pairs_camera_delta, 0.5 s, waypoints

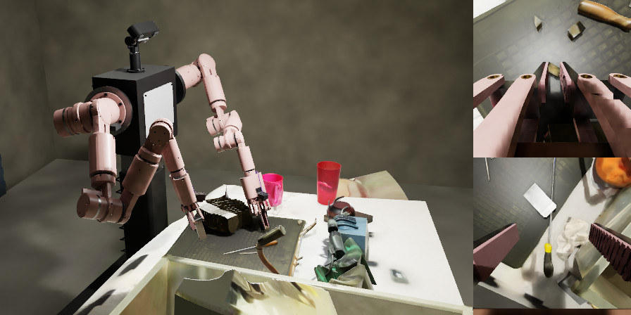R -108 223 1463, 29 92 26, 34 16 -93, 81. L 102 246 1837, 28 96 1, -74 22 -64, 15. Camera 885, 0 -94 -34

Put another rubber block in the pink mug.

R: position x=+0 y=+0 z=+0 | L: position x=+16 y=-118 z=+69 rotation rx=+9.0 ry=-10.5 rz=+5.8 grip=-15
